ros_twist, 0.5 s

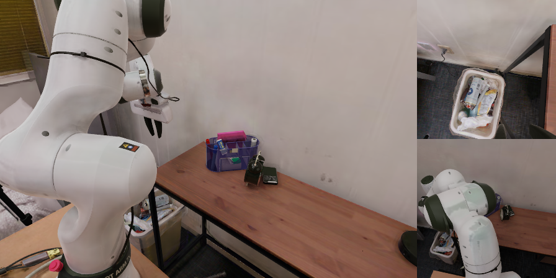R 498 409 104, 16 4 -99, 12 -99 -2, 33. Camera -136 -374 616, 69 54 -48, 62 -79 0

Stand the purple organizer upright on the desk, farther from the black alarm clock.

twist: {linear: {x: 0.016, y: -0.049, z: 0.028}, angular: {x: -0.01, y: -0.02, z: 0.10}}
gripper: {position: 0.015}
